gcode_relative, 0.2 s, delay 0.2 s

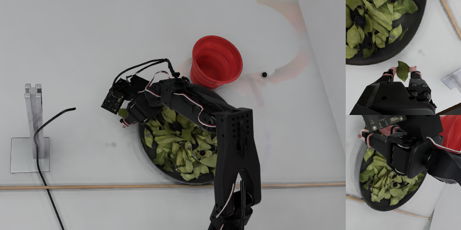R 266 106 62, 10 21 -97, -72 69 8, 24. Camera -32 257 753, 38 -30 -87, -12 -95 27

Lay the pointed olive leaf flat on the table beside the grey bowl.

G91 G1 X-0.5 Y1.0 Z-14.4 A0.0 B-0.4 C0.8 S21.7
